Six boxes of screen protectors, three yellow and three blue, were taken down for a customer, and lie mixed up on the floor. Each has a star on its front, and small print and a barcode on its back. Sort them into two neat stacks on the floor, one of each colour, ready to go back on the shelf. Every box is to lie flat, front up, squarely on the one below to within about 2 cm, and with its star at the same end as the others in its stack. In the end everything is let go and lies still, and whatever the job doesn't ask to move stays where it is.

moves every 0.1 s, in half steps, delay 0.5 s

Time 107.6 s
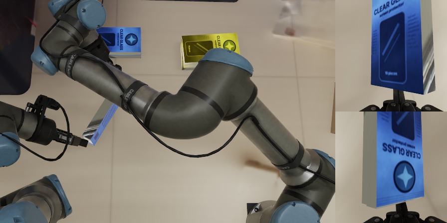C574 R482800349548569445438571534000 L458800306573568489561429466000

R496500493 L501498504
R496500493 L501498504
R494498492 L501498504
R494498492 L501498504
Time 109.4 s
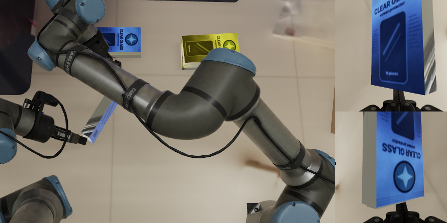C574 R482793349548569445438570534000 L458792306573568488561429466000

R493498494
R496500493
R496502493
R496502493
R493498494
R496502493
R496502493
R504484507505510512500 L496480526509508513500
R511466523511520523500 L490464551517518525500
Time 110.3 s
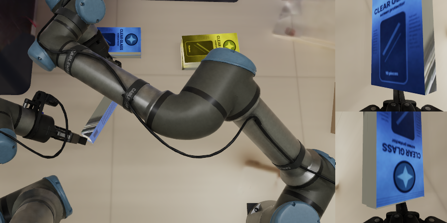C574 R482792349548569445438570534000 L458792306573568488561429466000

R518450535517526531500 L487450571523524532500
R516450537519526531500 L488452569524524530500
R516452535522526530500 L490452569524524528500
R514452534524526530500 L489452571524526528500
R513458532523524526500 L491458566523522526500
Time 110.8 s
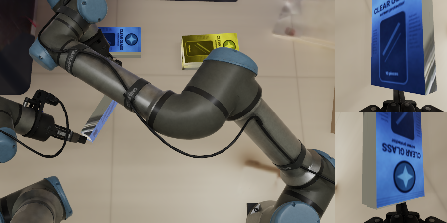C574 R483791351543572446436567538000 L458791308569571488563432463000

R510462527519520523500 L492462558522520522500
R506474518514516518500 L496474544519516517500
R505482515513512515500 L497482538516514512500
R504488511511512513500 L498488533514512511500
